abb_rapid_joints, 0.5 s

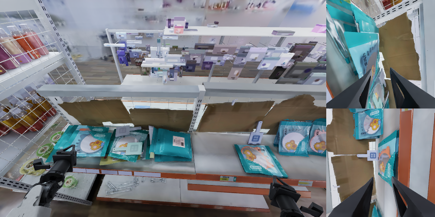R joints 47 -1 -28 128 -102 2 -18, 294 -480 95, 83 -40 -39, -42 2 -91, 44. L joints -40 28 28 -121 114 0 -21, 420 526 161, 92 20 -34, 38 -19 91, 43. Torso joints -137. Base. Camera 155 59 723, 71 0 -70, 0 -100 0
T_ROB_R: MoveAbsJ [46.9,-1.3,-27.6,128.0,-102.2,1.7,-18.2], vmax, fine, tool0;
T_ROB_R: g_MoveTo 44.1;
T_ROB_L: MoveAbsJ [-39.5,28.3,28.5,-121.1,114.2,0.3,-21.5], vmax, fine, tool0;
T_ROB_L: g_MoveTo 43.0;
Set_torso [-137.2];
Set_base [0.0,0.0,0.0];

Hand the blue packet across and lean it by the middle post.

T_ROB_R: MoveAbsJ [47.3,-0.3,-27.9,128.3,-102.3,0.9,-18.0], vmax, fine, tool0;
T_ROB_R: g_MoveTo 45.0;
T_ROB_L: MoveAbsJ [-43.7,20.8,30.1,-114.3,110.4,6.7,-2.3], vmax, fine, tool0;
T_ROB_L: g_MoveTo 45.2;
Set_base [0.0,0.0,0.2];
